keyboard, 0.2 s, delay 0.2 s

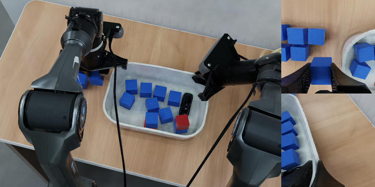R 151 890 472, -60 73 32, 57 11 82, 10. L -113 873 472, 0 100 -1, 99 0 -15, 30. Camera 959, 0 90 43, 100 0 0

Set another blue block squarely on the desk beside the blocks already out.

R> x5 L> a1 f9 x30
